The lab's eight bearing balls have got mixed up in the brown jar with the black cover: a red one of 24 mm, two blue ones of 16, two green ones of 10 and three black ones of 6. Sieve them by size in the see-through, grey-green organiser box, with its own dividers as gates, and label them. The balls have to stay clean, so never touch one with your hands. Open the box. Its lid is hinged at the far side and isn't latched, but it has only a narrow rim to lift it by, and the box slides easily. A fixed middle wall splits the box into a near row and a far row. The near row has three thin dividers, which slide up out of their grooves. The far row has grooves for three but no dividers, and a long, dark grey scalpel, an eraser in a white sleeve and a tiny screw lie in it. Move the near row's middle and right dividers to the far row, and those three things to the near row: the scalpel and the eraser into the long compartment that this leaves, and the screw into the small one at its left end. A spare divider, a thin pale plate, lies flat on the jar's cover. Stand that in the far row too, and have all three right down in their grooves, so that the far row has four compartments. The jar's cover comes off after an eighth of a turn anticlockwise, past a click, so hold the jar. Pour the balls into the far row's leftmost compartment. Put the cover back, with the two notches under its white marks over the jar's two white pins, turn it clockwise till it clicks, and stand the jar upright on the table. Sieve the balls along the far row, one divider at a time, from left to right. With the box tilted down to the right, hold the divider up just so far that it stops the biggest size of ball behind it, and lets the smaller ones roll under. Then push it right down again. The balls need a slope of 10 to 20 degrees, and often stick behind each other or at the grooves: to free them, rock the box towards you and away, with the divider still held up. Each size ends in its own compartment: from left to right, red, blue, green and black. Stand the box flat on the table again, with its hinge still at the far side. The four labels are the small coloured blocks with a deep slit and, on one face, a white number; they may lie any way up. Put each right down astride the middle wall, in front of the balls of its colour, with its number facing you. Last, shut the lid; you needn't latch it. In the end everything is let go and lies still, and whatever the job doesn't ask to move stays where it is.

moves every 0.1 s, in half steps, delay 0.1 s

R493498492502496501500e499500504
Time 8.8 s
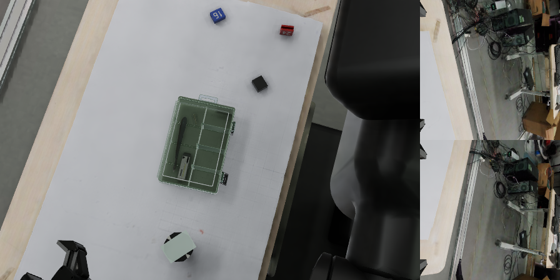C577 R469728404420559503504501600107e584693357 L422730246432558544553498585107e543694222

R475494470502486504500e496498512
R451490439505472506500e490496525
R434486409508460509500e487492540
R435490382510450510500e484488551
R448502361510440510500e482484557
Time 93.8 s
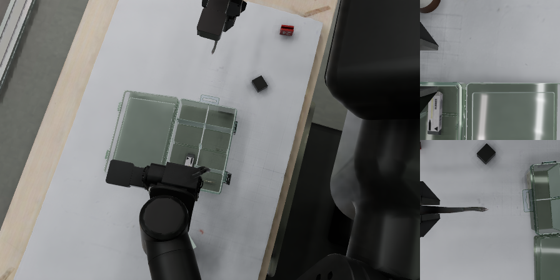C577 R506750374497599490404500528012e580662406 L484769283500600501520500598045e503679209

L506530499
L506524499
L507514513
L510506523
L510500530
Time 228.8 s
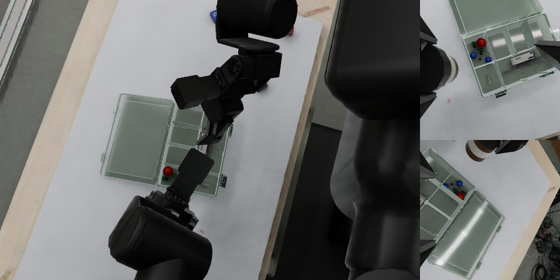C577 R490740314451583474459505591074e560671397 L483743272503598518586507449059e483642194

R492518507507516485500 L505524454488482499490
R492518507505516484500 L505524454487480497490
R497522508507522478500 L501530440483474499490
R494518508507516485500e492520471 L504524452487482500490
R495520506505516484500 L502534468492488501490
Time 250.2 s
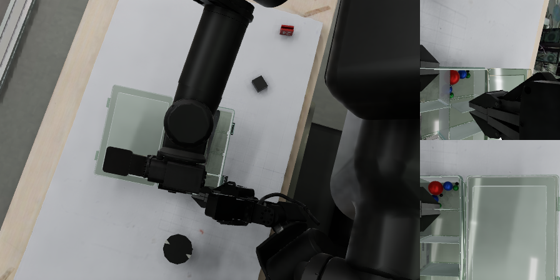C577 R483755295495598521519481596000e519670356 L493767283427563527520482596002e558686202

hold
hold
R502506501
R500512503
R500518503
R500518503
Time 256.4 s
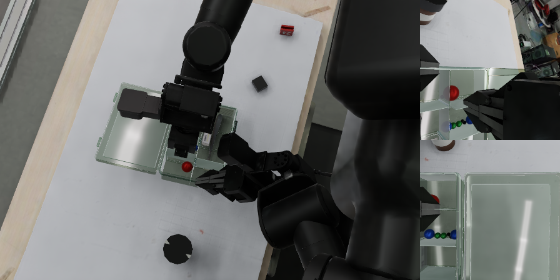C577 R485753302489596476519526595000e531666384 L495755287423564498520527594002e558690211

R483500502497496485500 L488490506498494483499
R483494502497496485500 L488482506497494485499
R488494503499498492500 L489486504499496492499
R488494503499498492500 L491488505500496493499
R492496504498496486500 L494488508498494486499
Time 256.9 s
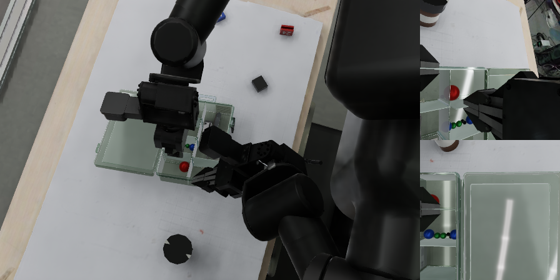C577 R483753303503596474519525595001e525664380 L494754287433574493520527594002e558691214

R488494503497498490500 L491486505499496489499
R488494503497498490500 L488486506500496490499
R490496503497496488500 L491486505498496486499e506506532
R488496503497498490500 L490488507499496492499e508506529
R494498501 L495494504
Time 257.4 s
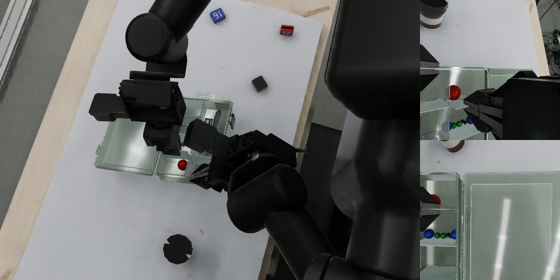C577 R481752303514595472519525595001e520662376 L492751288441580490520527594002e558692219

hold
hold
hold
hold
hold
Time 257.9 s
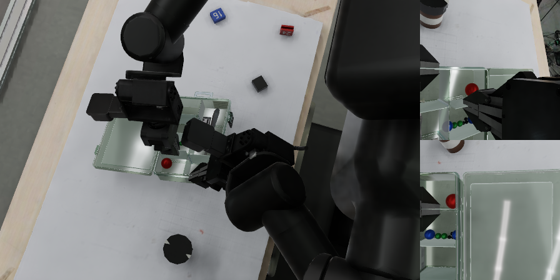C577 R481752303515595472519525595001e520661374 L492751289442581489519526595002e558692221

hold
hold
R501508498
R502514497
R504518495
R502518497
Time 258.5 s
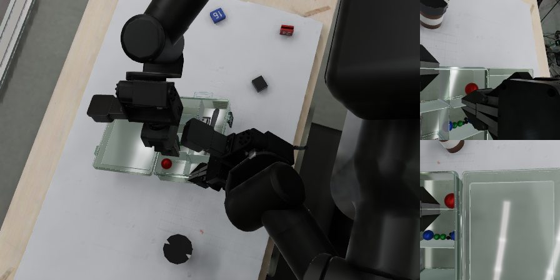C577 R481754303515594471519526595001e520662374 L492751289442581489519526595002e558692220

R505512496503504510500 L503506500501502508499
R507508498504506518500 L505512496504506518499
R514506498504504518500 L514518495504508518499
R514506498503504515500 L512516494503506515499
R511506499501504511500 L510512497501504511499
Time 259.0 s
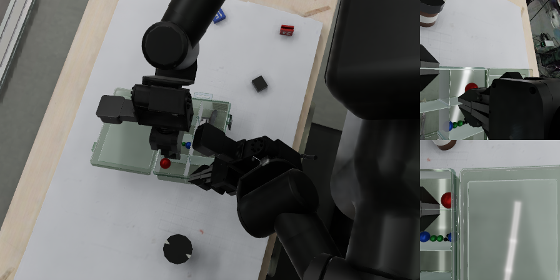C577 R481756302503596473519526595001e524664377 L492752288433574493519526595002e559691216

R511506499503504512500 L511512496502504514499
R508504499504506518500 L508514496504506518499
R511508499503504510500 L510510497503506510499
R508510499 L508506499
R501506498
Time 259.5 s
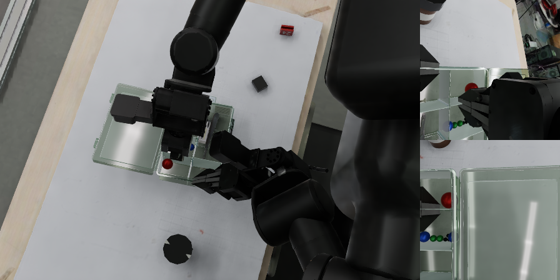C577 R483757301492597475519526595001e528667381 L494755287425566497519526595002e559690212

R500504500
hold
hold
hold
hold
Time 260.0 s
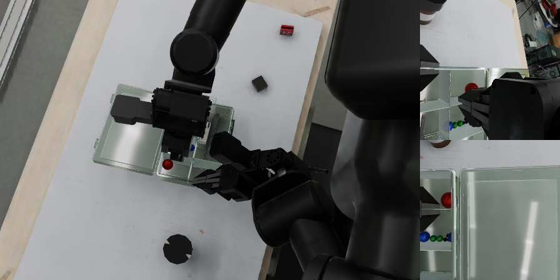C577 R483757301492597475519526595001e528667380 L494755287425566497519526595002e559690212

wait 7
R502502501502500501514
R502502501502500501514
R502502501500500500510
R500504503 L496500495
R500504503 L496500495
R500504503 L496500495
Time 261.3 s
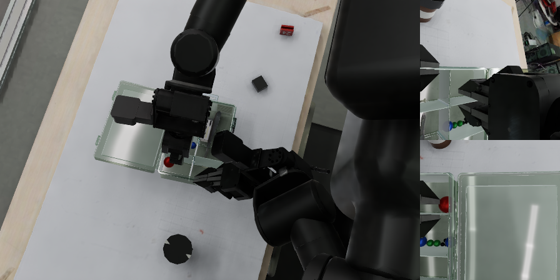C577 R483757301491596475519526595013e528667381 L494755288425566499520525595002e559690212

R502502504 L496502495
R504484508500500497500 L496502495
R505466514496500495500 L498502496
R500476530501504511500 L498502496
R501496541506508525500 L498502496
R516508528506504512500 L498502496
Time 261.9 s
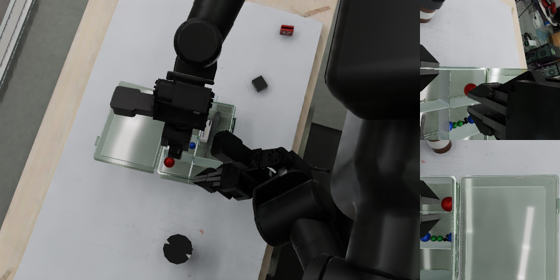C577 R482752304486596475519528594013e531665385 L494755288425566498520525595002e559690212

R515510524504504511500
R502506530505506516500
R515510529505506514500
R511508519504504508500
R511508516504502505500
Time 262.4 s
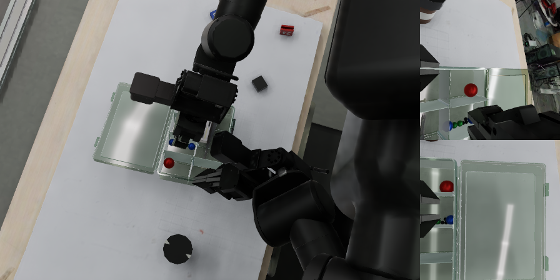C577 R484753309472594478519527594013e538667390 L494755287425566498520526595002e559690212

R504506521503504510500
R509506522503504510500
R510508520504504508500
R507506520504504508500
R507506518504504505500
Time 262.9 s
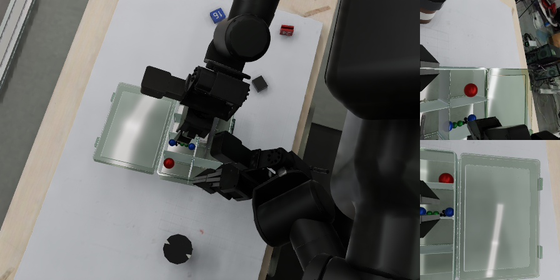C577 R485754313464591480518528594013e542667392 L494755287425566498520526595002e559690212

R506506512
R504504508
R504504508
R504504508
R502502507
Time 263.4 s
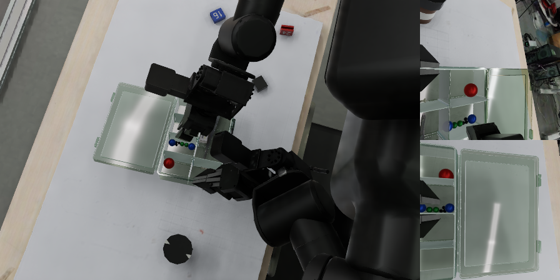C577 R485754314462591481519527594013e543668393 L494755287425566498520526595002e559690212

R501502506
R501502506
R501502506
R501502506
R501502506
R500502503
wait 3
R500506503
R499510504
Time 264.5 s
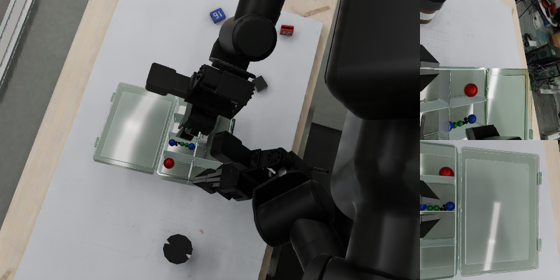C577 R486755314462591482519527594013e543668393 L494755287425566498520526595002e559690212

R500516500
R499518494
R500518493
R499508494
R499508494
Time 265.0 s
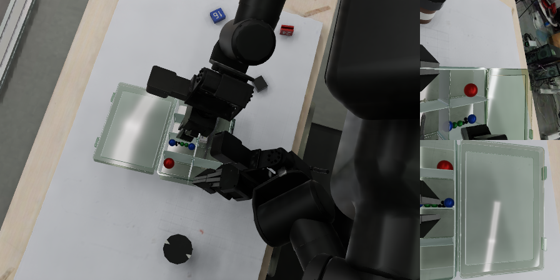C577 R486758314462591483520526594013e543669391 L494755287425566498520526595002e559690212

R499512494
R499514494
R499512494
R498506496
hold
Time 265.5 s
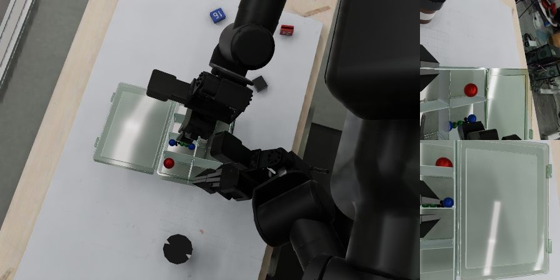C577 R485761314462591483520526594013e543670390 L494755287425566498520526595002e559690212

hold
hold
R500500497500500500487
R501500498500500500487
R500500500500500500494
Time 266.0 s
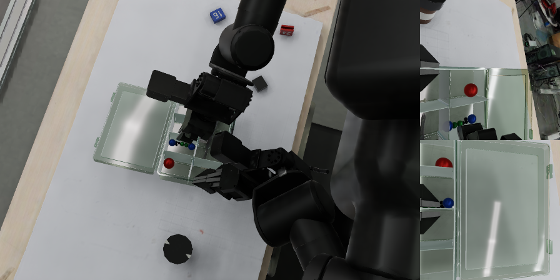C577 R485761313462591482520526594004e543670390 L494755287425566498520526595002e559690212

hold
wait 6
R500492503
R501482506
R501482506
R500488503
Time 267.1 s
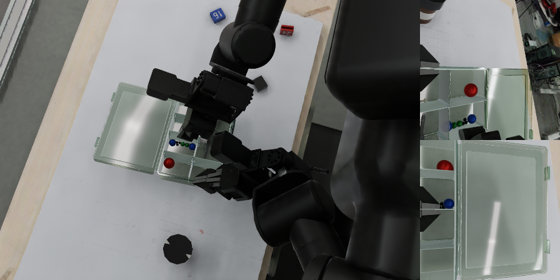C577 R486759314462591482520527594001e543670390 L494755287425566498520526595002e559690212

R500494503
R499496502
hold
hold
hold
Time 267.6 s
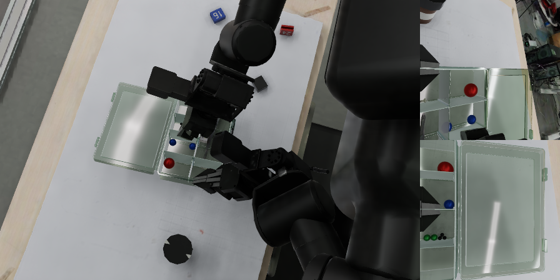C577 R486758314462591482520527594001e543669391 L494755287425566498520526595002e559690212

hold
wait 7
R500506500
R500512497
R500516497
R501516496
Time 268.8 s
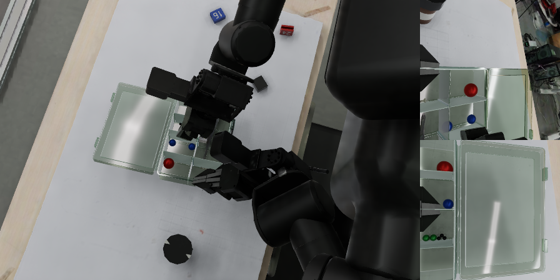C577 R485759314462591482519527594001e543669391 L494755287425566498520526595002e559690212

R501514498
R501512498
R501508498
R503506500
R503504500
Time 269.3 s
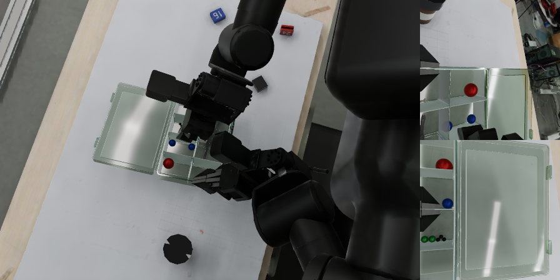C577 R485761313462591482519527594001e543670390 L494755287425566498520526595002e559690212

R503504500
R503504500
R503504500
R502504501
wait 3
R500502500500500500514
R500502500500500500514
R501500498500500500510
R501498496
R501498496
R501496496
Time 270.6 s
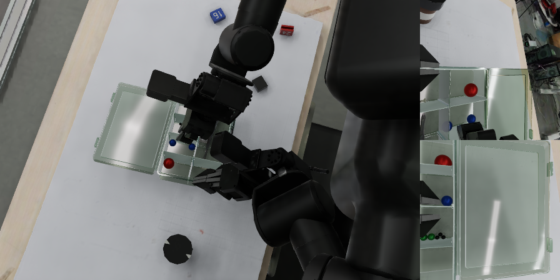C577 R485762314462591483520526595013e543670390 L494755287425566498520526595002e559690212

R502496494
R502470501498498499500
R502444507498498496500
R497460523
R500488530
R507504530
R503500512
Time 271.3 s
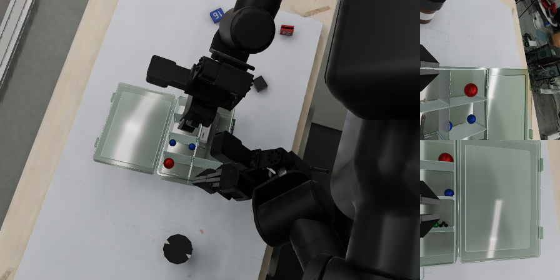C577 R487757320464592483520526594013e545666395 L494755287425566498520526595002e559690212

R503498510
R501498511
R502500514
R501500511
R503500510
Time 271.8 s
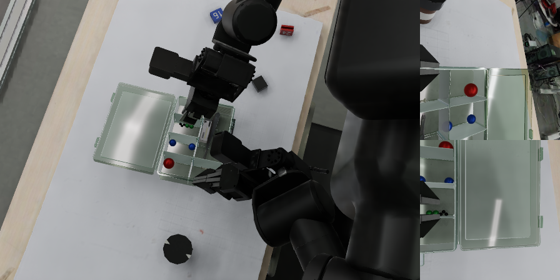C577 R487758324464592482520526594013e547665397 L494755287425566498520526595002e559690212

R503500510
R503498510
R501498506
R498496499
R498496496
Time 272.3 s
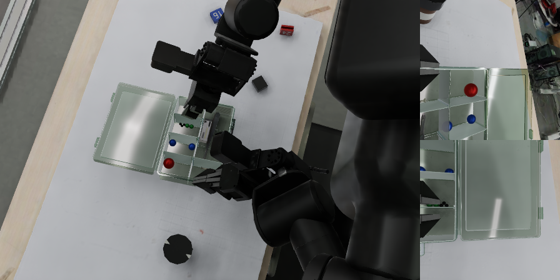C577 R488758327464592483520526595013e548664399 L494755287425566498520526595002e559690212

R498496496
R498496496
R498496496
R500496497
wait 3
R500506497
R499512494
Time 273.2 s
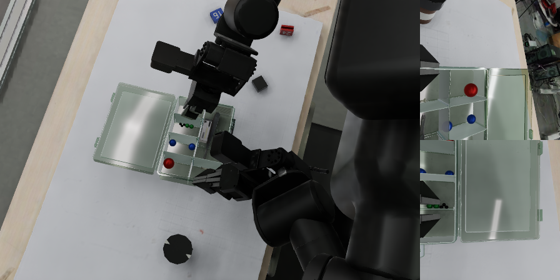C577 R488758326464592482519526594013e548664399 L494755287425566498520526595002e559690212

R499518492
R502520491
R502520494
R502512497
R502510497
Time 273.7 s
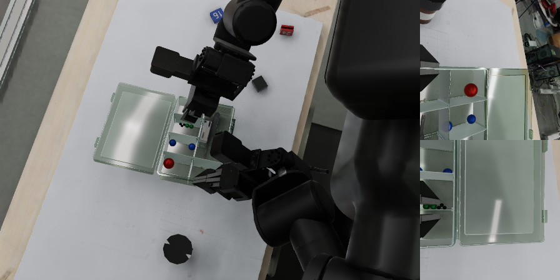C577 R487761325464591482519526595013e547665397 L494755287425566498520526595002e559690212

R501514496
R502518494
R502516494
R502508494
R502504497
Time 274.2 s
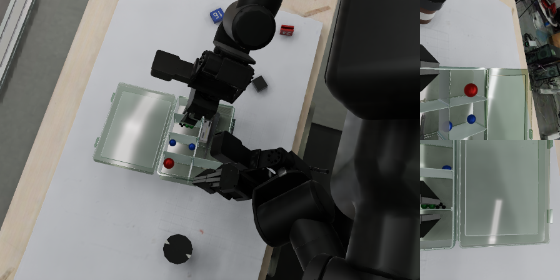C577 R487764325464591482519526594013e546667395 L494755287425566498520526595002e559690212

hold
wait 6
R500500500500502500487
R500500500500502500487
R500500500500500500494
hold
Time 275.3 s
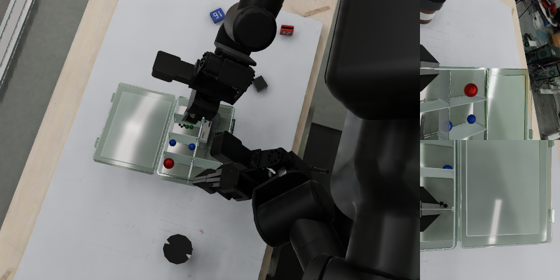C577 R488765324464591482520526594001e547667395 L494755287425566498520526595002e559690212

hold
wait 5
R499494502
R500488503
R500486503
R500490503
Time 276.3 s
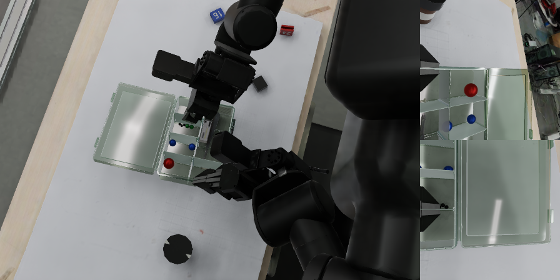C577 R488764325464591482520526594001e547667396 L494755287425566498520526595002e559690212

R499494502
R499496502
hold
hold
hold
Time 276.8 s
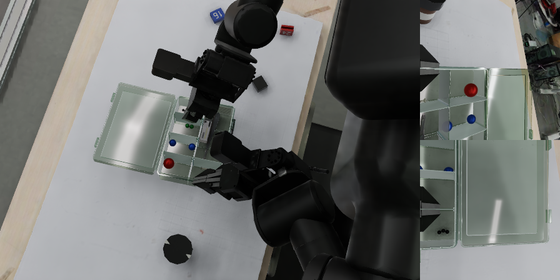C577 R488763325464591482520526594001e547666396 L494755287425566498520526595002e559690212

hold
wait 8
R500504500
R500508497
R500512497
R501512496
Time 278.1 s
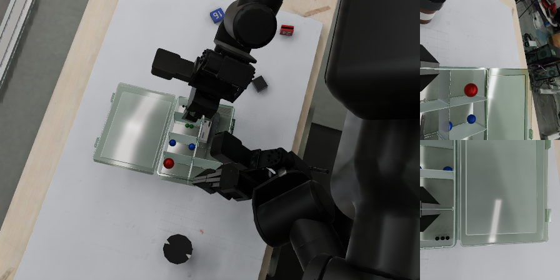C577 R488763325464591482520526594001e547666396 L494755287425566498520526595002e559690212

R501510496
R501510496
R500506497
R501504498
hold
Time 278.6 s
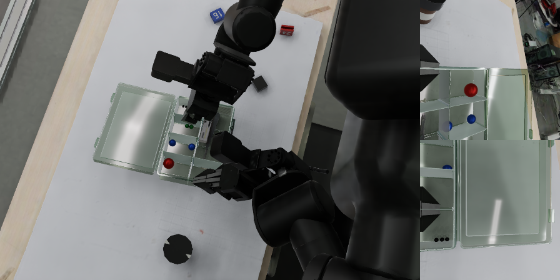C577 R487765324464591482520526594001e546667395 L494755287425566498520526595002e559690212

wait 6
R500500500500500500514
R500500500500500500514
R500500500500500500511
hold
hold
hold
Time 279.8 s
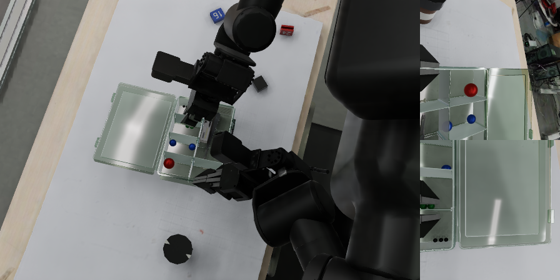C577 R487765324464591482520526594013e547667395 L494755287425566498520526595002e559690212

hold
R502472507
R505442514
R498444516
R494472508 L497504498503498492499
R498492503 L496508495507496485499
R499498504 L492512491509496482499
